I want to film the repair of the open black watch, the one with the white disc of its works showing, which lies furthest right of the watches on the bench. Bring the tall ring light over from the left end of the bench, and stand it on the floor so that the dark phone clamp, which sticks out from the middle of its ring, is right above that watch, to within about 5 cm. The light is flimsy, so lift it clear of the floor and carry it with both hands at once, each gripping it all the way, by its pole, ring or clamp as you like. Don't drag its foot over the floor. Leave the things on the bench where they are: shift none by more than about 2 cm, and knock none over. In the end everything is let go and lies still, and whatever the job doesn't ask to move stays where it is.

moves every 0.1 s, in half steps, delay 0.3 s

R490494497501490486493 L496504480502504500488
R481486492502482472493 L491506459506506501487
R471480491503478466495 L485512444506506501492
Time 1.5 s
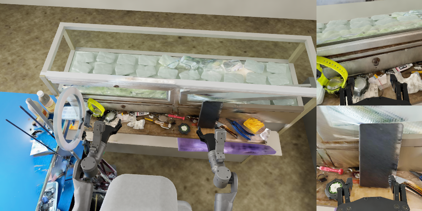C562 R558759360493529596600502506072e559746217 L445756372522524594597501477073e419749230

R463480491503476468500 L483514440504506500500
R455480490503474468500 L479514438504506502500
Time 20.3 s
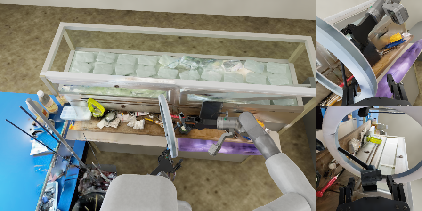C562 R529740356407531518468405498064e613698272 L521750326570502571567533433060e418745220

R541502487 L469512469
R533504489 L474512476
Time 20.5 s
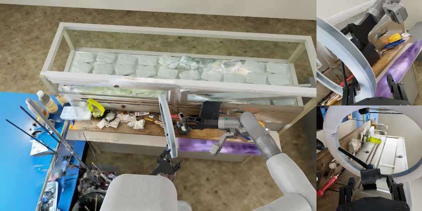C562 R530739355406531517469405498064e613698271 L519750325570502571567533433060e416743219

R529506488e506480495 L476510478
R529506488e506478497 L478510480
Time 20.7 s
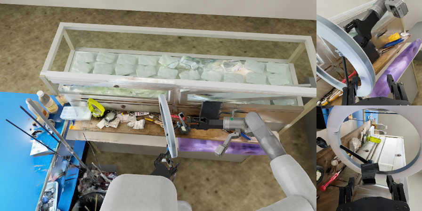C562 R535738355406531518468405498064e614697269 L516750321570502571567533433060e413741217

R523512488496498496500 L481510484
R519512490496498496500 L483510487
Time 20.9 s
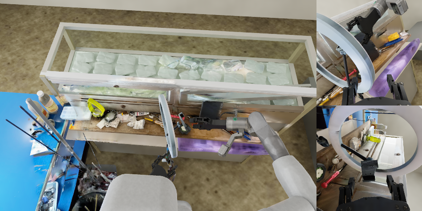C562 R538736354406530518469405498064e615695269 L514750319570502571567533433060e411738215

R517514489496498496500 L485510489
R517512489 L487510489
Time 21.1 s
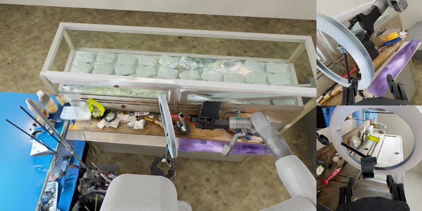C562 R540735354406530518469405498064e615693268 L512750317570502571567533433060e409737213

R517510489 L487508489
R515510489e504482498 L487510489
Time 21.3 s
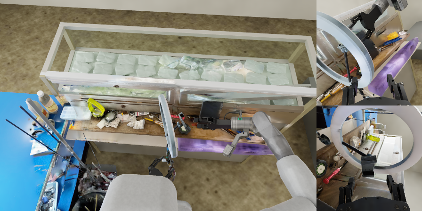C562 R542735354406530517469405498064e616693268 L511750316570502571567533433060e407735213

R509512491e502482500 L491510493
R507518493497500494500 L494510497
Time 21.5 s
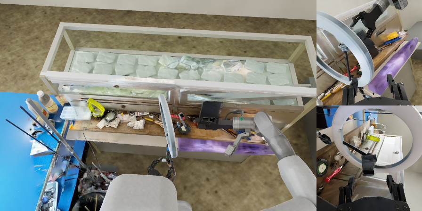C562 R543735353406531517469405498064e616692268 L510750315570502571567533433060e406734212

R503516492 L496508500
R501518490 L498508500
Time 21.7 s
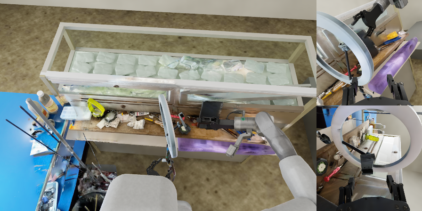C562 R544734353406530517469405498064e616691267 L509750314570502571567533433060e405733211

R501518490 L498508500
R501518490 L498506500
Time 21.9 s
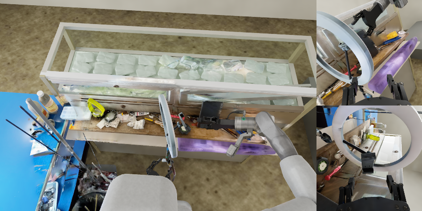C562 R545734353407531518468405498064e616690267 L509750314570502571567533433060e405733211

R501518490 L498504500
R501518490 L500504498
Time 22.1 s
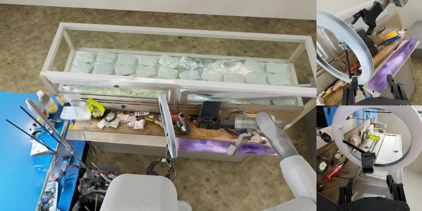C562 R545734353407531518468405498064e616690267 L508750314570503571566533433060e405733211

R501518490 L500504498
R501518490 L500504500
R501514492 L500504500
R501508494 L500504500
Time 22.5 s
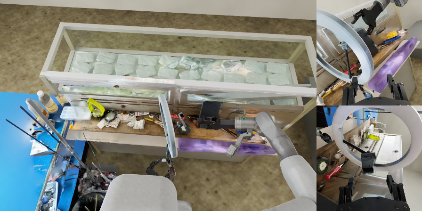C562 R545734353407531518468405498064e616690267 L508750314570503571567533433060e405733211

R500504498 L500504500
R500504498 L500504500
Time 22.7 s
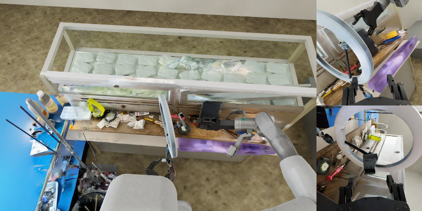C562 R545735353407532518467405498064e616690267 L508751314570503571567533433060e405733211

hold
hold
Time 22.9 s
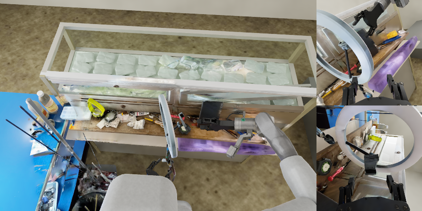C562 R545736352407532517467406499064e616690267 L508751314570503571567533433060e405733211

hold
hold
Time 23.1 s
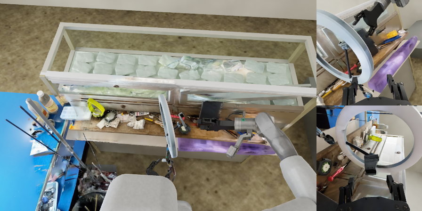C562 R545736352407532517467406499064e616690267 L508751314570503571566533433060e405733211

hold
hold
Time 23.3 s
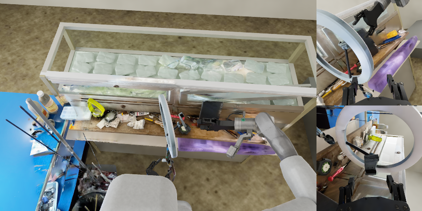C562 R545736352407532517467406499064e616690267 L508751314570503571566533433060e405733211

hold
hold
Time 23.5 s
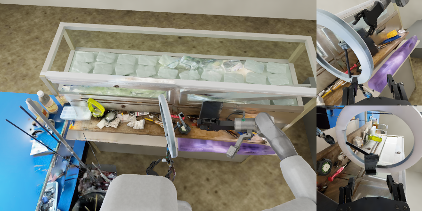C562 R545736352407532517467406499064e616690267 L508751314570503571566533433060e405733211

hold
hold
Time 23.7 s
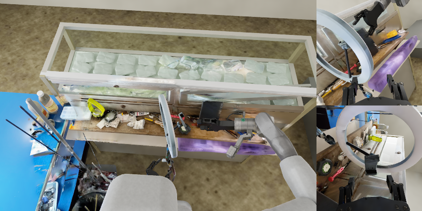C562 R545736352407532517467406499064e616690267 L508751314570503571566533433060e405733211

hold
hold
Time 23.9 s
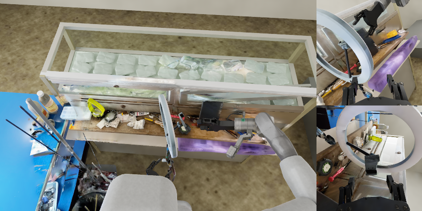C562 R545736352407533517467406499064e616690267 L508751314570503571566533433060e405733211

done
